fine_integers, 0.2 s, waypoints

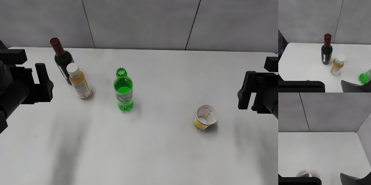R 338 -312 241, 81 -1 -58, -1 -100 1, 73. L 352 290 247, 84 0 -54, 1 -100 1, 74. Camera 50 -7 796, 46 2 -89, 3 -100 -1
33828,-31183,24133,27817,-18,14302,7341,35191,28999,24673,27470,235,15099,7400

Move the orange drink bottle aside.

29967,-29419,17587,28286,1739,14691,7340,34265,25209,18279,27256,2473,17365,7400
